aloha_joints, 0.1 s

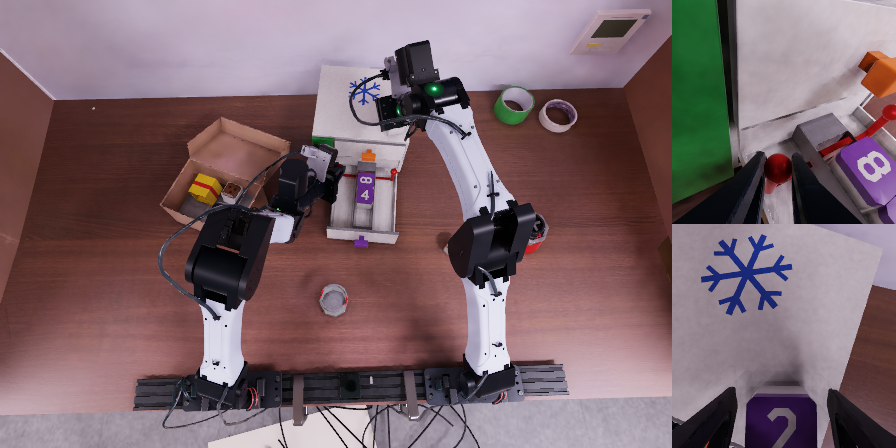R joints 13 135 135 -58 0 0, 565 -107 181, 53 13 -84, 24 -97 0, 59. L joints -19 127 61 43 22 -5, 498 17 56, 70 -62 -36, -58 -78 22, 17. Camera 29 34 894, 36 -1 -93, -2 -100 0
[-0.340, 2.217, 1.066, 0.753, 0.377, -0.082, 0.18, 0.232, 2.348, 2.358, -1.004, 0.004, 0.006, 0.63]

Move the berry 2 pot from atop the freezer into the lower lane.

[-0.340, 2.217, 1.066, 0.753, 0.377, -0.082, 0.00, 0.234, 2.318, 2.311, -0.995, 0.007, 0.008, 0.64]
